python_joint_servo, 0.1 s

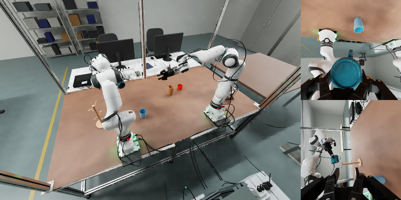R joints 25 1 17 -128 113 139 -42, 431 9 364, 16 95 -28, -4 -28 -96, 46. L joints 1 29 1 -76 -25 43 -22, 424 440 399, -85 -33 -42, 33 -94 8, 72. Camera -558 478 1093, 66 -25 -71, -35 -94 0
right.servo_j([0.432, 0.011, 0.300, -2.229, 1.974, 2.431, -0.725])
right.gripper.move(0.046)
left.servo_j([0.019, 0.499, 0.024, -1.323, -0.432, 0.744, -0.387])
left.gripper.move(0.072)

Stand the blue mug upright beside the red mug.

right.servo_j([0.453, 0.114, 0.318, -2.181, 2.198, 2.373, -0.929])
right.gripper.move(0.045)
left.servo_j([0.014, 0.455, 0.038, -1.389, -0.630, 0.787, -0.539])
left.gripper.move(0.032)
